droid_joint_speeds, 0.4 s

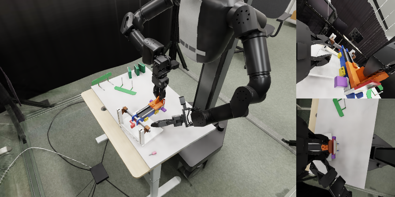R joints -58 -28 91 -110 40 -14 84, 275 -3 160, 2 1 -100, -15 99 1, 20. L joints -29 43 -98 -80 6 -11 53, 387 97 90, 86 -48 -18, -46 -56 -69, 32. Camera 788 645 964, -40 -59 -70, -83 56 0

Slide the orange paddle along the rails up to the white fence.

[0.00, 0.00, 0.00, -0.01, -0.01, 0.00, 0.00, 0.77, -0.09, 0.25, -0.05, -0.37, -0.09, 0.46, -0.08, 0.65]
